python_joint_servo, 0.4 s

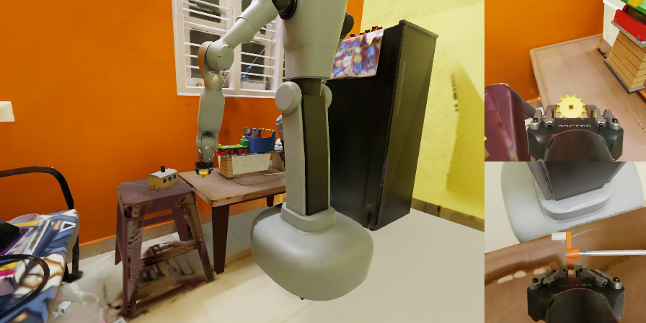R joints -27 71 -88 72 -35 -2 -45, 164 -82 55, -17 1 -98, 26 96 -3, 12. L joints 73 -42 28 -52 -55 -25 4, 317 414 71, 68 -20 -71, -33 -94 -4, 54. Camera -814 885 450, 81 -53 -25, -54 -84 1
right.servo_j([-0.474, 1.244, -1.537, 1.260, -0.610, -0.040, -0.792])
right.gripper.move(0.012)
left.servo_j([1.267, -0.725, 0.487, -0.912, -0.955, -0.429, 0.077])
left.gripper.move(0.054)

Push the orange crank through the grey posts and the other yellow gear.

right.servo_j([-0.460, 1.200, -1.503, 1.319, -0.568, -0.041, -0.790])
right.gripper.move(0.000)
left.servo_j([1.262, -0.656, 0.499, -1.009, -0.913, -0.401, 0.059])
left.gripper.move(0.013)
